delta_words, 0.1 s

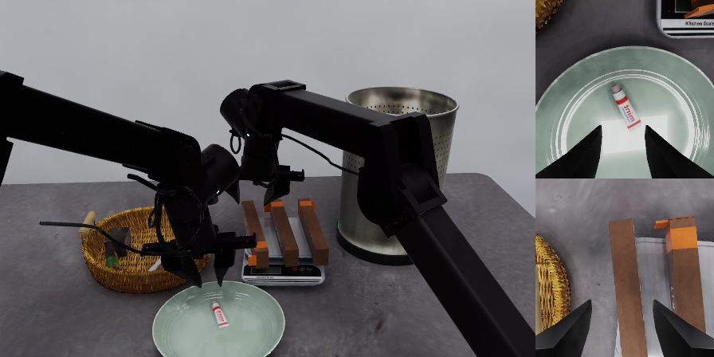R -30 425 815, -13 90 42, 99 11 6, 47. L -91 467 621, 14 97 21, 99 -13 -7, 31. Camera 545, 0 42 91, 100 0 0

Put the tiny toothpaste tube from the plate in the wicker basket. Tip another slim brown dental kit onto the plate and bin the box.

R left 1 down 6 away 7 tipaway 3 ccw 2 tipright 3 close 1 L right 2 down 8 near 2 ccw 1 open 1
